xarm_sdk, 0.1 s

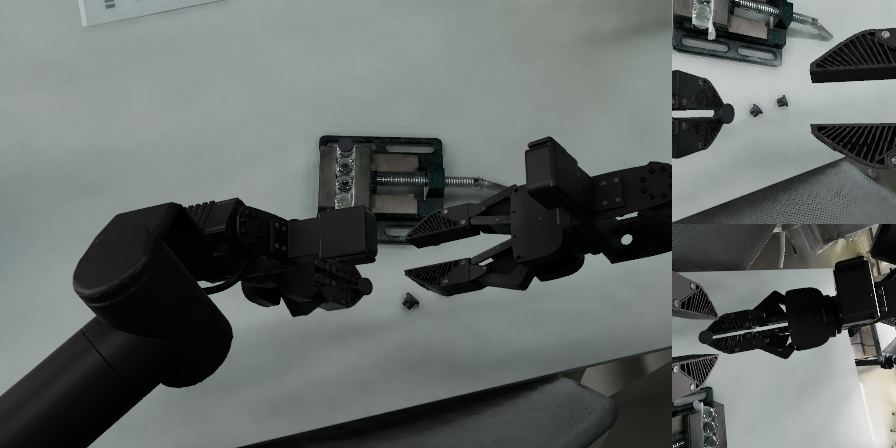R 412 -77 186, 16 81 -56, 96 -27 -12, 34. L 415 -7 100, -8 -51 -85, -98 20 -4, 8. Camera 158 66 1095, 31 -7 -95, -22 -97 0
right.set_servo_cartesian([412.2, -77.2, 185.9, -168.3, -55.2, 64.8])
right.set_gripper_position(264)
left.set_servo_cartesian([414.8, -6.9, 100.1, -177.6, -31.3, -102.9])
left.set_gripper_position(63)

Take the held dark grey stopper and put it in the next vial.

right.set_servo_cartesian([410.8, -71.3, 181.1, -168.1, -55.2, 64.7])
right.set_gripper_position(269)
left.set_servo_cartesian([415.4, -12.5, 108.8, -177.3, -35.7, -100.7])
left.set_gripper_position(0)
